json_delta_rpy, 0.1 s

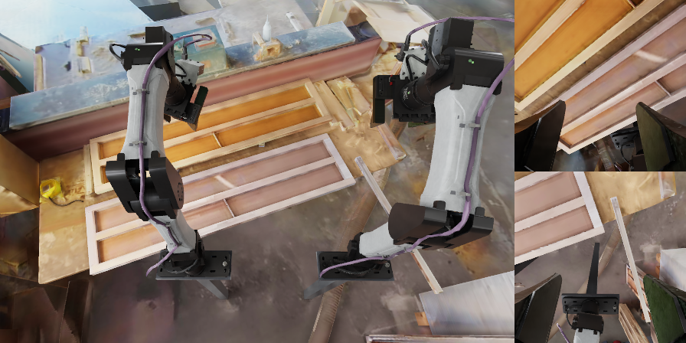R 273 -268 327, 49 1 -87, 1 -100 -1, 87. L 332 257 251, 33 -7 -94, -33 -94 -4, 75. Camera -157 48 856, 48 0 -88, 1 -100 0

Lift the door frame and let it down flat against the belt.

{"left": {"position": {"x": 9.1, "y": -2.0, "z": -10.8}, "rotation": {"roll": 0.9, "pitch": 1.1, "yaw": -3.4}, "grip": 0.79}}
